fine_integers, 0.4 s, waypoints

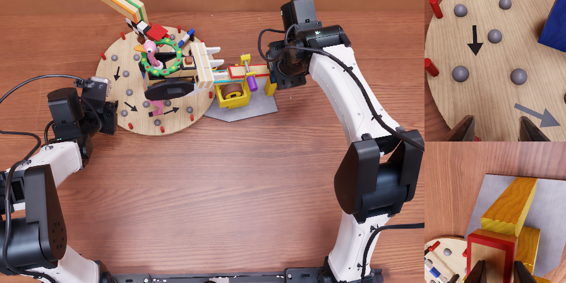R 478 -143 142, 32 18 -93, -92 -19 -35, 17. L 439 262 64, 74 -21 -64, -25 -97 2, 30. Camera 48 24 895, 32 -2 -95, -3 -100 1
47799,-14267,14225,-21836,17336,-2028,1742,43940,26202,6418,27192,-3354,12624,2994

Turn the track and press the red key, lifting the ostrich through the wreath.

47272,-14331,12760,-22086,17637,-1455,1740,43879,27022,5929,27385,-2774,12438,3034
